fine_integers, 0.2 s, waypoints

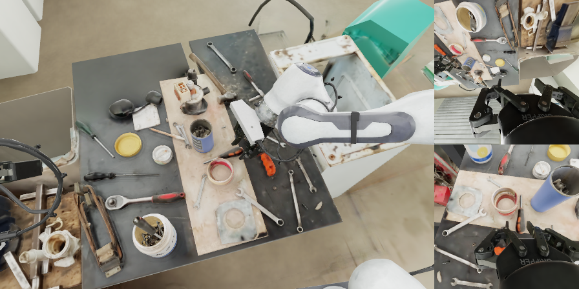R 491 -110 60, -16 46 -88, 96 29 -2, 52. L 349 358 382, 47 -1 -88, 0 100 0, 88. Camera 117 8 843, 46 -6 -89, -12 -99 0
49145,-10955,6029,-16112,-21650,-3927,5212,34851,35756,38157,47,26470,-76,8840

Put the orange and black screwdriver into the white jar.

50421,-10821,6411,-16158,-21492,-4376,5180,34848,35755,38157,48,26470,-76,8840
